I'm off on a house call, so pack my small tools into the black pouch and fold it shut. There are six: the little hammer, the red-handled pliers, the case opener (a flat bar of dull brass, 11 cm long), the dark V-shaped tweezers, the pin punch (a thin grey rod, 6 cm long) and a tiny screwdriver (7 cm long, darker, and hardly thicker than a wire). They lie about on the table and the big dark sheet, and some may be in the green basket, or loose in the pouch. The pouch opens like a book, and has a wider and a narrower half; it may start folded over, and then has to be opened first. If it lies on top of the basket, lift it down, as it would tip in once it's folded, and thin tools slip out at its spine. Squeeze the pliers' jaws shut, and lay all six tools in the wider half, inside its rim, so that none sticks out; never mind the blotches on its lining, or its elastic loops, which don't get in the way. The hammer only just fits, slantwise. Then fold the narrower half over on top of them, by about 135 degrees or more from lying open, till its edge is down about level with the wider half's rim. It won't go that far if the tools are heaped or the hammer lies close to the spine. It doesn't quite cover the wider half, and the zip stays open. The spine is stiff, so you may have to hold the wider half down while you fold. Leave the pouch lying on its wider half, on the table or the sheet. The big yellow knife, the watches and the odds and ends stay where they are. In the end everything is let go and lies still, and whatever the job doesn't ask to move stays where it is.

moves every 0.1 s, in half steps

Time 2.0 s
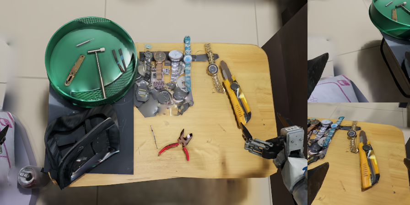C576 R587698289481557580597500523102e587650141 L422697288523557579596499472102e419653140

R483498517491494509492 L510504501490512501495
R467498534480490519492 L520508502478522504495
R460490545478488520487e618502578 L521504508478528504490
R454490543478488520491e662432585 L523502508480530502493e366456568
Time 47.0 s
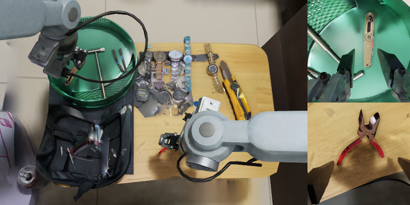C576 R540719268500600500594500467090e624612263 L465717326501600499409501541032e423574286

L496506506
L500504500
hold
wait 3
L496532502500502500500
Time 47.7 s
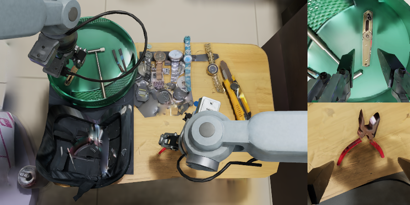C576 R540719268500600500594500467090e624612263 L465718327501600500409501542032e423574286

L494560506
L494552500
L498528500
L500518504
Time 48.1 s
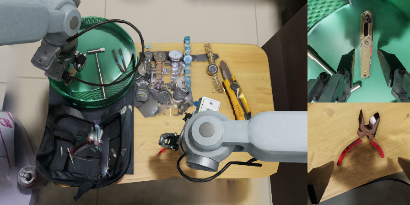C576 R540719268500600500594500467090e624612263 L464726327501600499409501542032e424580289

L500514502
L500510500
L500504502500502500468e510496501
L500502500500502500468e510494501
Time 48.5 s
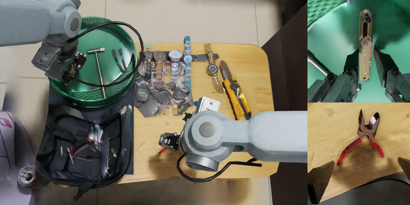C576 R540719268500600500594500467090e624612263 L464728327501600500410501543019e425581289

L500500498500500500480
L500500498500500500485
L500500498500500500485
L500500498500500500485
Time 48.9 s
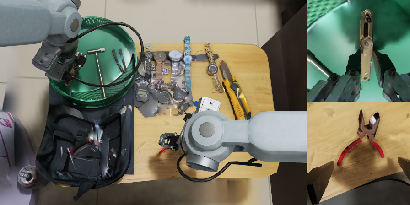C576 R540719268500600500594500467090e624612263 L464728327501600500410501543017e425580289

L500470498
L500440498
L502416496502494500490
L507410483502486500490
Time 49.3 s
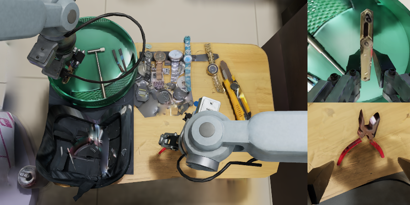C576 R540719268500600500594500467090e624612263 L464717325500600499408501539017e424573286

L511440457502482502490
L515470441502480504490
L512488429500484506490
L511492433500484504490
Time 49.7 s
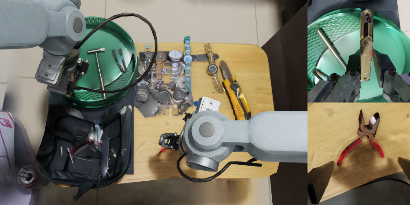C576 R540719268500600500594500467090e624612263 L467711313498600500403498525017e425564281

L514496431500480504490e485494491
L512498431502480504490e478502494
L520498427500482502490
L518498423500482504490
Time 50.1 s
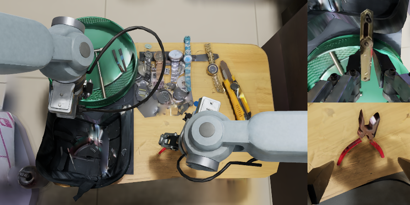C576 R540719268500600500594500467090e624612263 L469710301495600500401495511017e424563280

L517496433502482504490e490506501
L516498429502482502490e484516505
L520502423500480502490
L518502423500482504490
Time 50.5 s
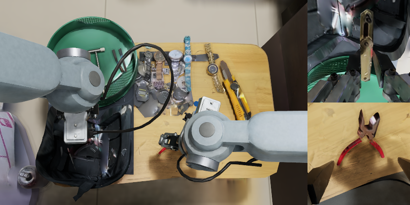C576 R540719268500600500594500467090e624612263 L472710285492600501401492493017e424565281

L515520435502482502490e502536522
L511538443500482502490e497556532
L508542444498482502490
L507522468500490502490
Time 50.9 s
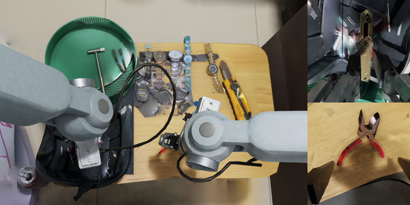C576 R540719268500600500594500467090e624612263 L474716275489599501403490480017e425573286

L505524484500496502490
L504530496500494500490e489548517
L500532498500494500490e481552517
L502526498
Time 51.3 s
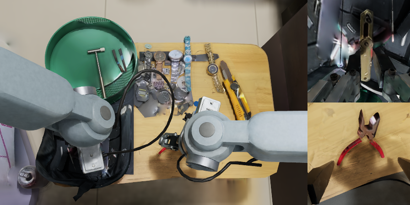C576 R540719268500600500594500467090e624612263 L474722273489599501403489477017e424580289

L502520498500496500490
L502516502
L500516502e488528505
L500514502500496500490e486530505
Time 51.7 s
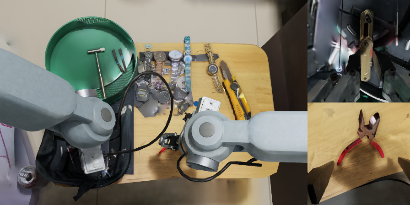C576 R540719268500600500594500467090e624612263 L474725273488599501404489475017e424584290

L502514498
L504512502
L502510502
L500504502e492514501
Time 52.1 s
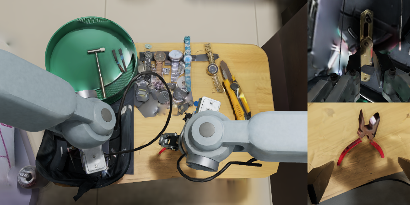C576 R540719268500600500594500467090e624612263 L474727273488599500404489474017e423587291

Le492512501
hold
hold
hold
L500502502500498500514
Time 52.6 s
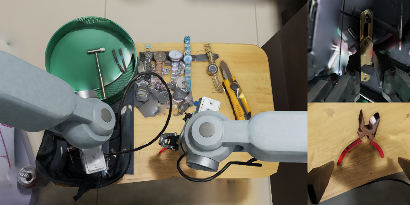C576 R540719268500600500594500467090e624612263 L474727273489599500404489474017e423588291

L500502502500498500510
L500502502500498500507
L496502500
L496502500
L496502500
L500460504498498498500
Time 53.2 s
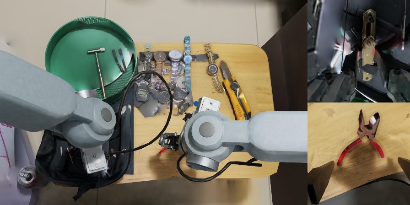C576 R540719268500600500594500467090e624612263 L474726273489599499404489473025e422587290

L504416506498498496500
L524412548501500490505
L534430577499500488505
L531462593501496490506
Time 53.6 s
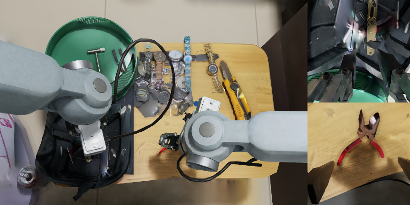C576 R540719268500600500594500467090e624612263 L478712282495600497404494473029e415578285

L527486588501498492500
L522496576498498494500
L516498549
L516498549500498496500
